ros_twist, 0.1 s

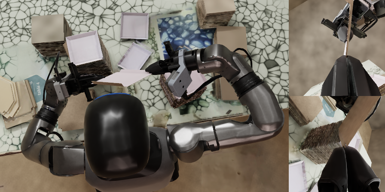R 190 -85 277, 11 88 -47, 48 36 80, 0. L 198 43 246, -15 -87 48, -87 -12 -48, 0. Camera -48 -30 948, 25 -4 -97, -17 -99 0

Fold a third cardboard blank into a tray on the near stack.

right_twist: {linear: {x: -0.018, y: 0.016, z: 0.051}, angular: {x: -0.23, y: -0.12, z: 0.25}}
right_gripper: {position: 0.000}
left_twist: {linear: {x: 0.016, y: 0.011, z: 0.052}, angular: {x: 0.20, y: 0.78, z: -0.52}}
left_gripper: {position: 0.000}
